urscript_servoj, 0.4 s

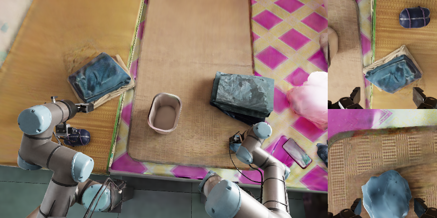R joints 56 -100 145 -135 -90 -31, 326 -394 42, 0 0 -100, 7 100 0, 88. L joints 72 -127 111 -102 -81 -16, 368 397 432, 49 1 -87, -2 100 0, 88. Camera 70 29 1253, 34 2 -94, 6 -100 0
servoj([0.9699, -1.7367, 2.5294, -2.3625, -1.5755, -0.5338]) # right
rq_move(0) # right
servoj([1.2629, -2.2201, 1.9325, -1.7774, -1.4152, -0.2841]) # left
rq_move(0) # left

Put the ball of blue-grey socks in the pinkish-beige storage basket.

servoj([0.9662, -1.7037, 2.5492, -2.4146, -1.5757, -0.5367]) # right
